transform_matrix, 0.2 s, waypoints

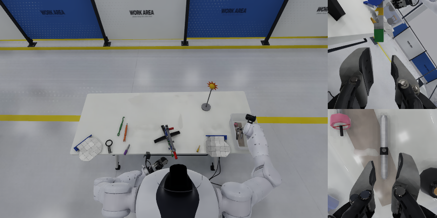R 530 -554 74, 44 -19 -88, -42 -91 -2, 29. L 313 50 37, 51 -85 13, -56 -21 80, 23. Camera -94 26 1335, 55 3 -84, 2 -100 -3
right matrix: 0.792 -0.421 0.442 0.530 -0.376 -0.907 -0.189 -0.554 0.481 -0.016 -0.877 0.074; gripper: 0.029
left matrix: 0.652 -0.557 0.514 0.313 0.488 -0.210 -0.847 0.050 0.580 0.803 0.135 0.037; gripper: 0.023

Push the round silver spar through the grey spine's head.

right matrix: 0.788 -0.435 0.435 0.534 -0.383 -0.901 -0.206 -0.560 0.482 -0.004 -0.876 0.070; gripper: 0.030
left matrix: 0.652 -0.557 0.514 0.312 0.488 -0.210 -0.847 0.050 0.580 0.803 0.135 0.037; gripper: 0.024
